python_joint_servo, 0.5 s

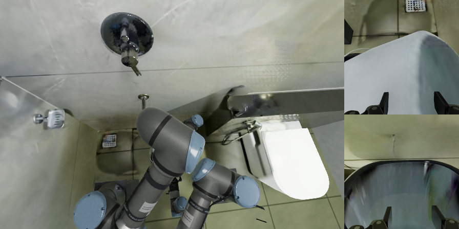R joints 58 -192 -108 -35 61 -14, 94 -47 161, 93 0 -38, 0 100 0, 56. L joints -130 -147 -102 -43 111 -134, 358 -47 383, -3 50 -87, 100 0 -4, 63. Camera 121 26 1457, 34 -9 -94, -9 -99 6
right.servo_j([1.017, -3.354, -1.880, -0.609, 1.060, -0.239])
right.gripper.move(0.056)
left.servo_j([-2.268, -2.558, -1.783, -0.746, 1.943, -2.331])
left.gripper.move(0.063)

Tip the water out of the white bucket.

left.servo_j([-2.321, -2.536, -1.859, -0.665, 1.971, -2.398])
